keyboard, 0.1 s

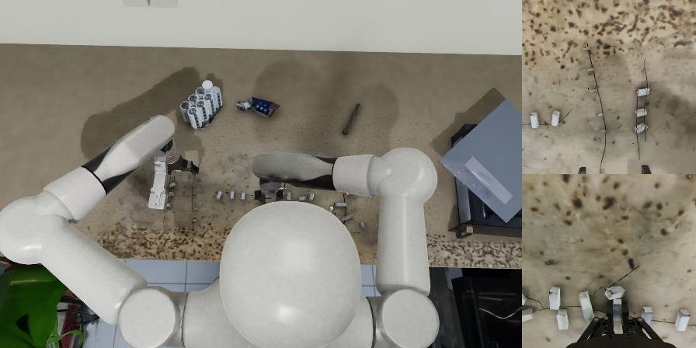R 32 1206 377, 0 100 0, -100 0 -2, 9. L -233 1103 436, 5 100 4, -100 4 9, 69. Camera 1220, 1 93 36, 100 -1 0

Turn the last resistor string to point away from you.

R> r5 x9
